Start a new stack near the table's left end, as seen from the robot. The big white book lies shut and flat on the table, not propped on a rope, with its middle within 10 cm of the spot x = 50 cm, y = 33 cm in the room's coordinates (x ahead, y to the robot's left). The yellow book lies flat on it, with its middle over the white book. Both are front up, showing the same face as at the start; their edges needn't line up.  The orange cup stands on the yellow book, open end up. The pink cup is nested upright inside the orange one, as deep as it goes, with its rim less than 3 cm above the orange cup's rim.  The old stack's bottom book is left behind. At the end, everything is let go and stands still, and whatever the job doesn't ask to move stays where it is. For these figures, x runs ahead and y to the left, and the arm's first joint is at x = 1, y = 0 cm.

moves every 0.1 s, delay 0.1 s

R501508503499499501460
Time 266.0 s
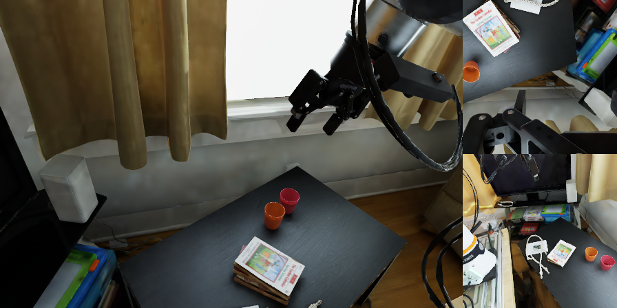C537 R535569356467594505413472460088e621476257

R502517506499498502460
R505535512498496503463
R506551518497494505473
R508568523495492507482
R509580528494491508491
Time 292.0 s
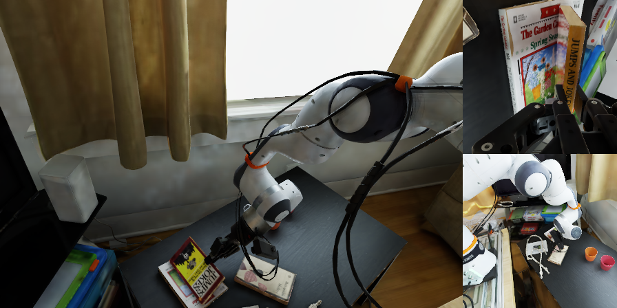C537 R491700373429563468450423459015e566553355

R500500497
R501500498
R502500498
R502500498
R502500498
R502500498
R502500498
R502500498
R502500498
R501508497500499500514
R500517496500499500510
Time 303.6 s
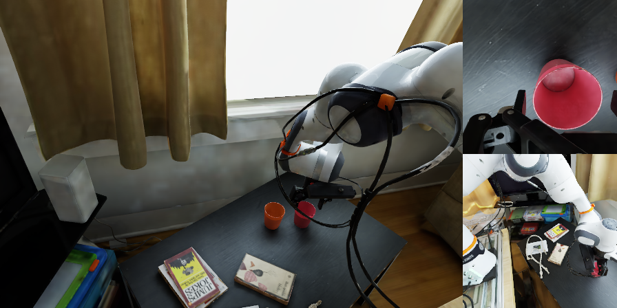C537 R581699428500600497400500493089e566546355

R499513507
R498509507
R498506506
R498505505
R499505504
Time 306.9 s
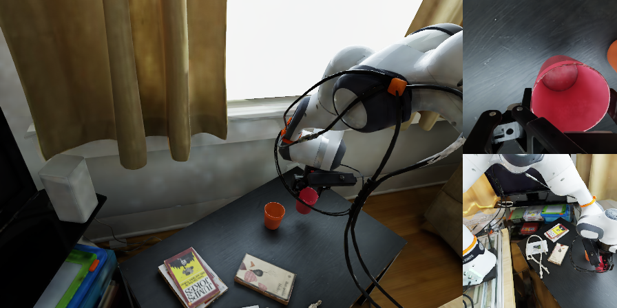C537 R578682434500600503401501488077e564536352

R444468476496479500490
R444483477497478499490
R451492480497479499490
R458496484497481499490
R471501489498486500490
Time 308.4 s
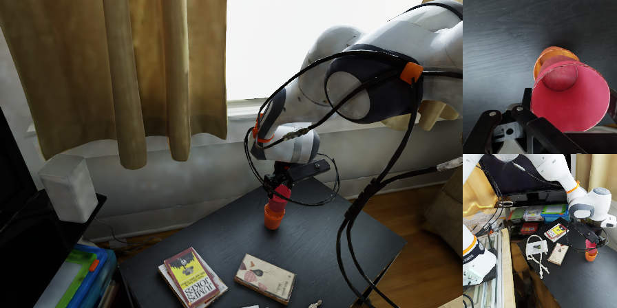C537 R551678427501600500412501453077e556530345

hold
hold
hold
hold
hold
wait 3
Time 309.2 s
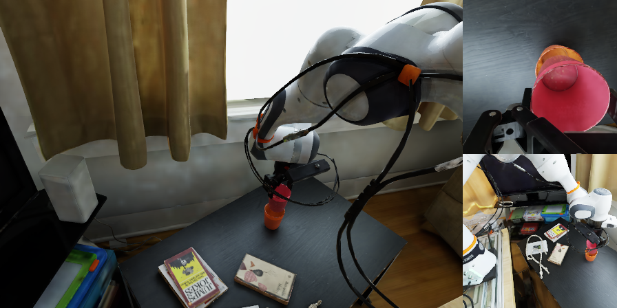C537 R551678427501600500411501454077e556531345

R500499498
R498506499
R497514500
R497523500
R497531501
R496537501
R496539503
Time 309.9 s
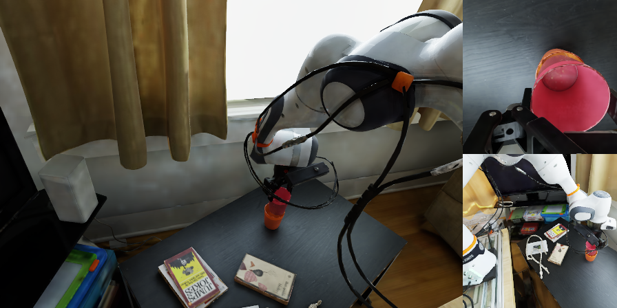C537 R552684426502600499411501453077e556535346

R496538505
R496535507
R496530508502500502490
R495526508502500503490
R495520508502501503490
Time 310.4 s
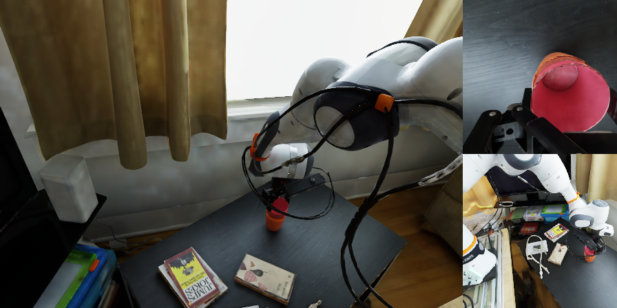C537 R552694425503600497412501453077e556543348

R495516507503501502490
R496512507503501502490
R496508506503501502490
R496506505502500502490
R496505505502500502490
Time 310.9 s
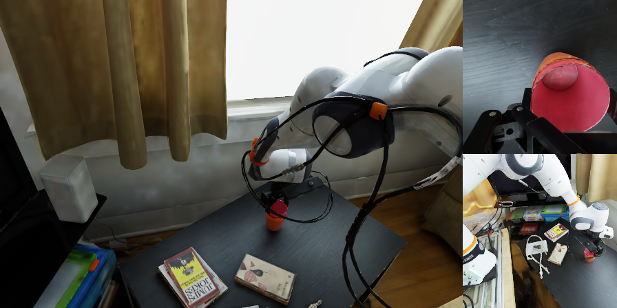C537 R552697426502600497412501453077e557547349

R496505504502501502490
R497505504502501502490
R498505503
R499503502
R499502501
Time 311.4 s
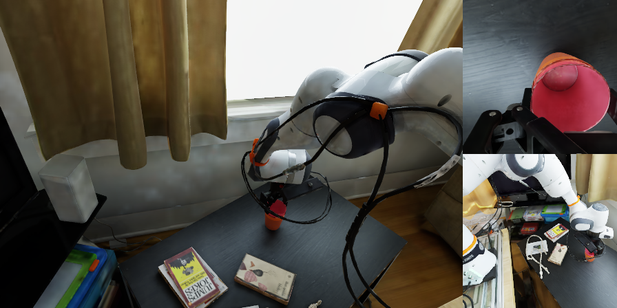C537 R551698427501600499411500454077e557548350

hold
hold
hold
hold
R500500499500499500514
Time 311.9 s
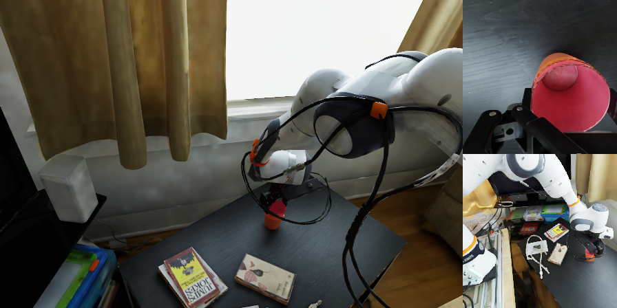C537 R551698427501600499411500454077e558548350

R500500499500499500512
R500500499500499500512
R500500500500499500506
hold
hold
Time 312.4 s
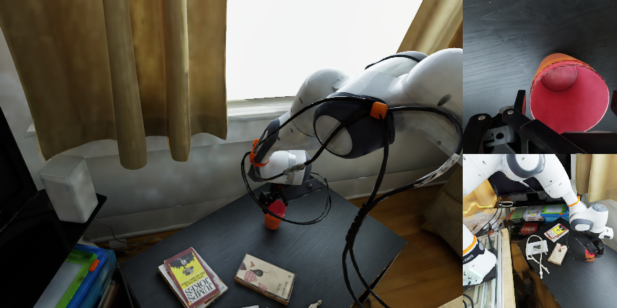C537 R551699427500600499411500454089e558548350

hold
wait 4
R501505500
R501511500
R501514500
R500515501
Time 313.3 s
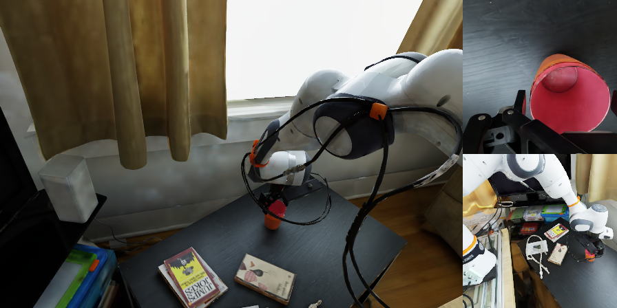C537 R551700427501600499412500453089e558549350

R499512501
R498507502
R498504502
R497501502
R498501501500501501460
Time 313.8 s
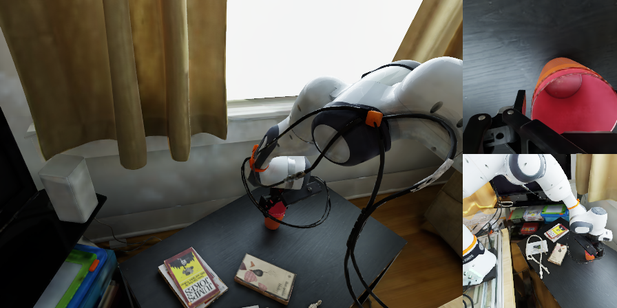C537 R551703427501600499412501453089e558552350

R498501500500501501460
R498501500500501501460
R499501500500501500460
R499501499500501500460
R499501499500501500460
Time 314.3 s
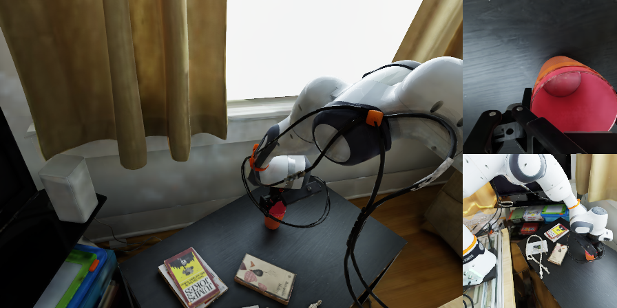C537 R551703427501600500412500453077e558552350

hold
hold
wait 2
R500492499
R500484499
R493469493
